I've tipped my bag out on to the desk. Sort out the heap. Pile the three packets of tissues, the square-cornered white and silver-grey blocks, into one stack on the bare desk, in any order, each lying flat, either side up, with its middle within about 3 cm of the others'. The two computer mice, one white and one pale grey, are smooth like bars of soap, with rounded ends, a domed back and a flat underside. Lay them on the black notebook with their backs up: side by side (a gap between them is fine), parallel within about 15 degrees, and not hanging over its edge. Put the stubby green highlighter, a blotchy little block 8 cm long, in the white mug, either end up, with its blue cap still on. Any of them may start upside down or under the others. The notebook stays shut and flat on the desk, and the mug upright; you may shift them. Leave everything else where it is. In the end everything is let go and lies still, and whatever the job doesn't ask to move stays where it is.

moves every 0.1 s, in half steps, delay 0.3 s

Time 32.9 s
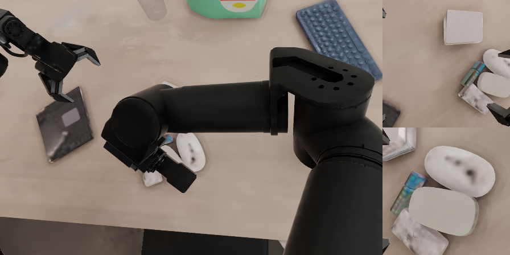C570 R442662288486594530433513427107e526589274 L404644324526595482447499416107e338582267

R508494477e507508491
R503498490e502504498
hold
hold
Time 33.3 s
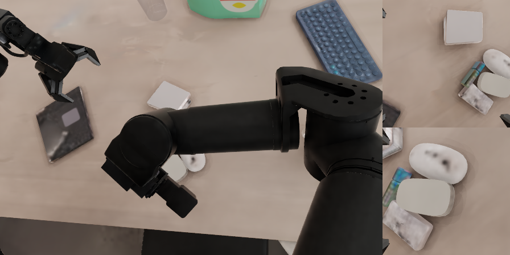C570 R445660280490595531430515431107e529593271 L404644324526595482447499416107e338582267

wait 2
R498504500489502495500
R498510502481504492500
R497514512477506488492
R497516510473506487492
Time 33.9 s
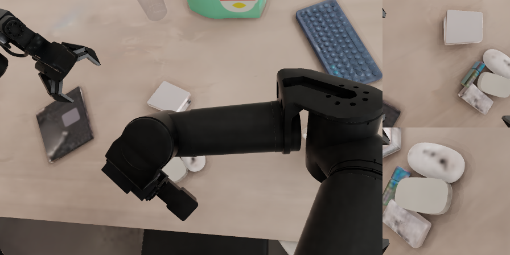C570 R446661279491596527430513430107e528592271 L404644324526595482447499416107e338582267

R497518512471506487488
R499522512471506487493
R499528512473506487492
R499530510476506486495
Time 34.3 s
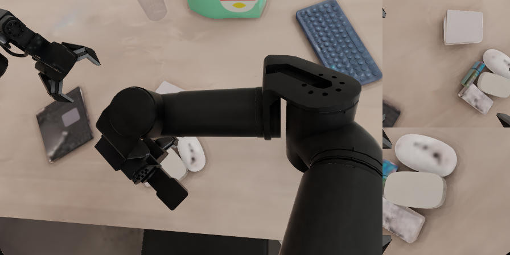C570 R445664279499600507428504431098e520591275 L404644324526595482447499416107e338582267

R501534508485504491500
R503538506494502497500
R504534502
R502528498
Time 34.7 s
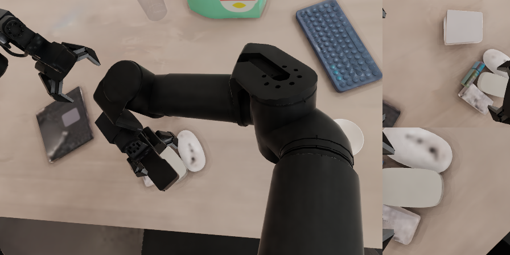C570 R444670280507599490425498433091e512590277 L404644324526595482447499416107e338582267

R500514498500500500460
R502506498500500498460
R500502500500500498460
R502502502502500500460
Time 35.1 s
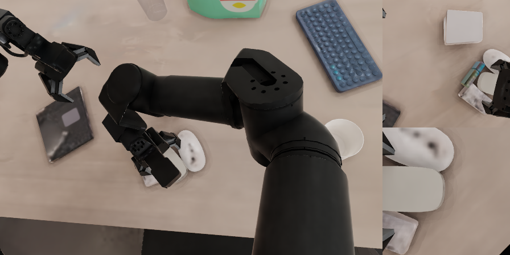C570 R445675280507599489425498434082e509591276 L404644324526595482447499416107e338582267

R502502502500500500460
R502502502500500500460
R502502502500500498460
R502488502
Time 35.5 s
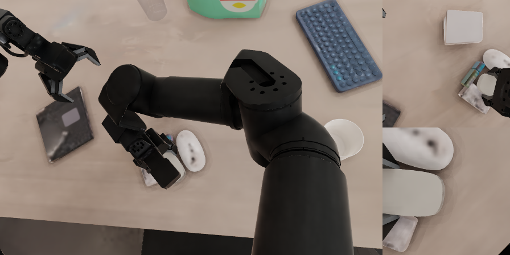C570 R445675280507599489425498434057e509591276 L404644324526595482447499416107e338582267

R502474502e510498499
R500440502e519486506
R494416499
R494442505
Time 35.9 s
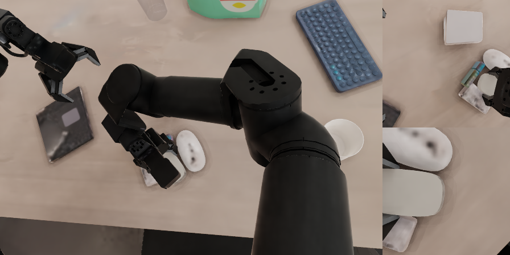C570 R446673281509599489425500434057e510590277 L404644324526595482447499416107e338582267

R497478506
R498496500
R498496500
R498496500
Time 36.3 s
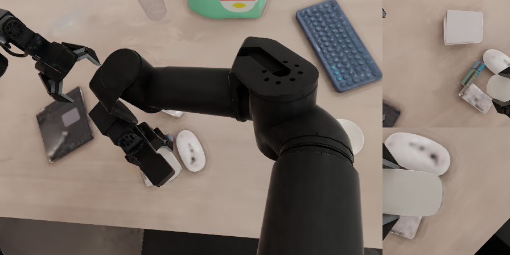C570 R445663280508599489425499434057e512588278 L404644324526595482447499416107e338582267

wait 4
R496498498498504502490e504502500
R487494495492512505490e504506496
R475490491483524510490e505512493
R463486490473538513490e507518489
R453478493465550516490e509524485
R446470502458558518490e510528483
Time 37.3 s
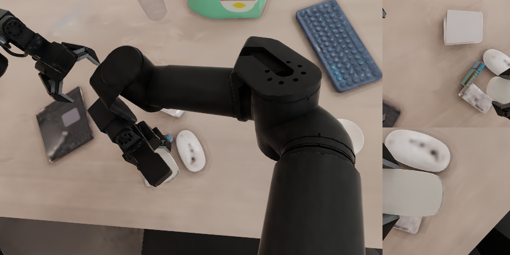C570 R442661279503598482420492440057e513589277 L404644324526595482447499416107e338582267

R443462514450566519490e510530481
R445456532444572520490e512532477
R453454549438576520490e515536472
R467456570434580521490e517536470
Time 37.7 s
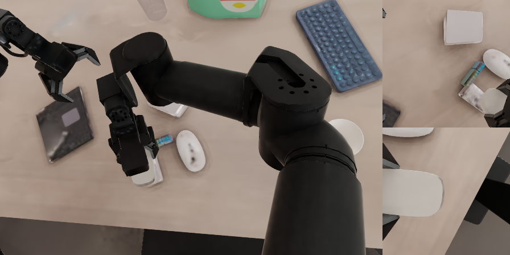C570 R431654279479588457407469482057e515593274 L404644324526595482447499416107e338582267

R485460586430580521490e519536468
R504468600428578521490e519536466
R525480608426576522490e519534466
R545492610426572522490e518532464
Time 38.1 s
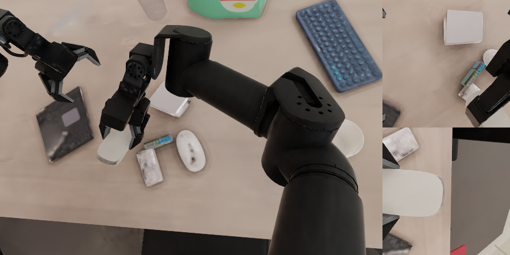C570 R423643292438556445422463550057e518600269 L404644324526595482447499416107e338582267

R565506608428568521490e518530464
R576516599432562521490e517528466
R583528586436554521490e515524468
R584532570444548522490e511522471
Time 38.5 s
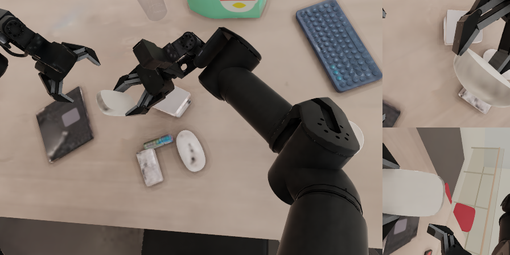C570 R431638315408518466464493593057e521606263 L404644324526595482447499416107e338582267

R580534556452540519490e511518473
R571532541461532516490e510514477
R553524529471524511490e508510483
R532520515483514506490e505506489
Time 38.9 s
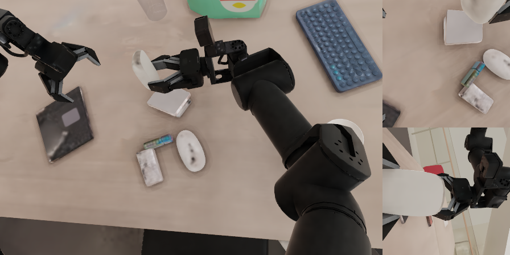C570 R447643330400495497495530595057e524610257 L404644324526595482447499416107e338582267

R515510505494506503490e502504496
R504506500
R500504498
hold
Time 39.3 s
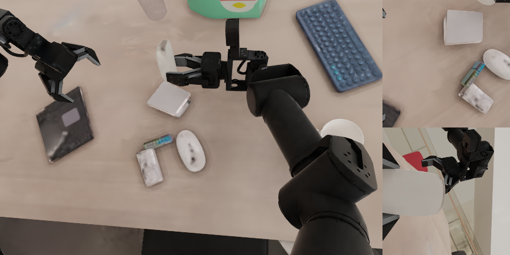C570 R454646334401489509504542591057e525612255 L404644324526595482447499416107e338582267

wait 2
L510498503498496496500e506506503
L537496510490490483500e519520508
L576494518482480466500e536540514
L605490525473468451500e552558515
L617486528464460439500e565574509
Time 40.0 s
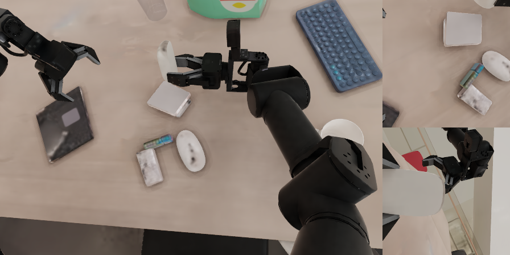C570 R454646334401489509504542591057e525612255 L407643325532593480449499414107e340585267

L616484530453454432500e574582498
L604484532444450427500e579586488
L582490532440450426500e580582478
L557502530441452432500e573574468
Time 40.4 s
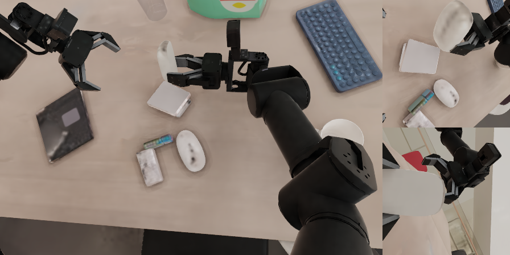C570 R454646334401489509504542591057e525612255 L430639331571565474472492404107e351597268

L535514525444458441500e565562465
L518516516455468454500e551546469
L507516509471480473500e530528479
L502508504489490489500e513512491
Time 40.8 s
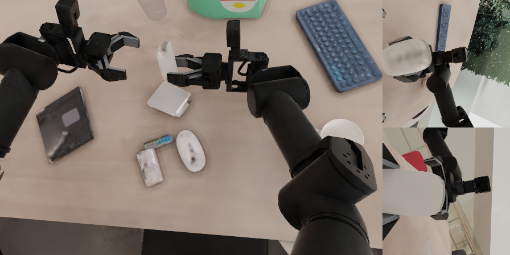C570 R454646334401489509504542591057e525612255 L443637337598513486493460408107e365610265

hold
hold
hold
hold
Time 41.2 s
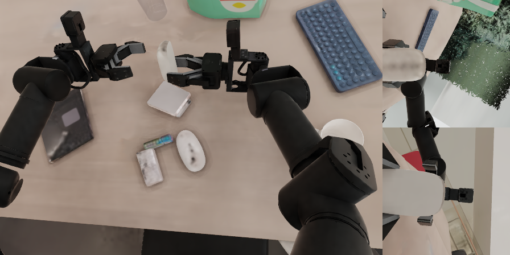C570 R454646334401489509504542591057e525612255 L443639338600500495496450413107e370615261

L514502499500500500485
L524504496500498498485
L527504493500498498488
L523504494
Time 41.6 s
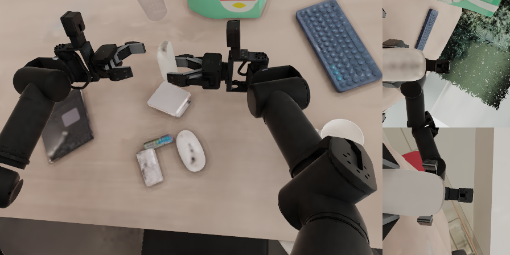C570 R454646334401489509504542591057e525612255 L444639338600500495496450413104e370616261

L522502496500500500493
L522502496500500500493
L520502496500500500495
L518502496
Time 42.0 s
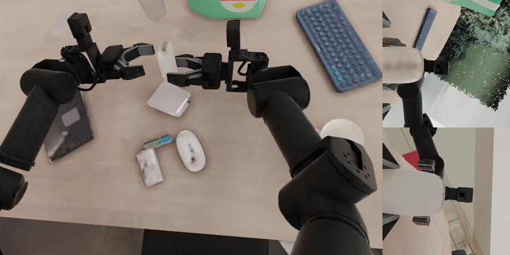C570 R454646334401489509504542591057e525612255 L449639338600499497497450413090e372617260

L514502497
L514502497
L514502499
L514502499
